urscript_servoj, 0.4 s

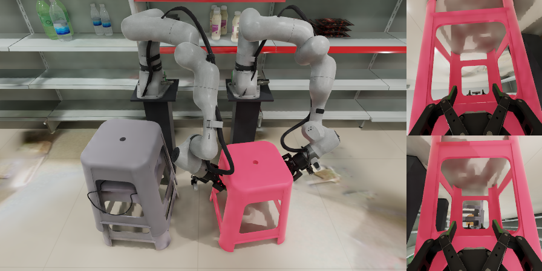R joints 86 -98 143 -91 30 137 -55, -402 -428 350, -11 72 -69, -99 -17 -2, 86. L joints 59 -94 148 -79 125 115 34, -451 -144 346, 11 -71 -70, 99 15 1, 86. Camera -1276 -33 1349, 77 0 -64, 0 -100 0
servoj([1.4982, -1.7065, 2.4956, -1.5875, 0.5219, 2.3841, -0.9537]) # right
rq_move(0) # right
servoj([1.0305, -1.6386, 2.5888, -1.3812, 2.1864, 2.0103, 0.5992]) # left
rq_move(0) # left

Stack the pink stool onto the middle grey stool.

servoj([1.5044, -1.6001, 2.4772, -1.7220, 0.3888, 2.3685, -0.8987]) # right
servoj([1.0290, -1.5169, 2.5991, -1.4874, 2.1800, 1.9014, 0.5645]) # left
